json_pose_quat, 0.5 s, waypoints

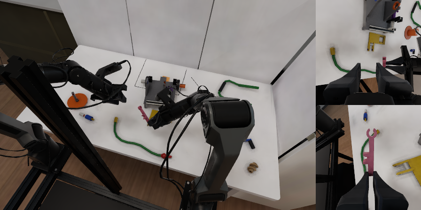R 212 -56 113, -19 71 -68, 87 -19 -45, 9. L 234 76 186, 27 -45 -85, 16 -85 51, 29. Camera -159 -195 799, 55 16 -82, 29 -96 0
{"right": {"position": [0.212, -0.056, 0.113], "rotation": [0.381, -0.760, -0.511, -0.129], "gripper": 0.009}, "left": {"position": [0.234, 0.076, 0.186], "rotation": [0.251, 0.955, 0.113, 0.113], "gripper": 0.029}}

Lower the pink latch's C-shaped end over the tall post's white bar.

{"right": {"position": [0.209, -0.027, 0.118], "rotation": [0.417, -0.742, -0.506, -0.139], "gripper": 0.000}, "left": {"position": [0.229, 0.048, 0.180], "rotation": [0.289, 0.943, 0.131, 0.103], "gripper": 0.028}}
